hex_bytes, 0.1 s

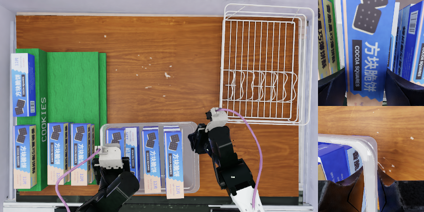R 121 865 -118, -37 82 44, 91 40 2, 17. L -137 790 -202, -4 86 51, 100 3 3, 52. Camera 971, 0 100 -2, 100 0 0

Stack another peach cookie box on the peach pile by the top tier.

800800800800800800FE581874B7FE813803809DDD
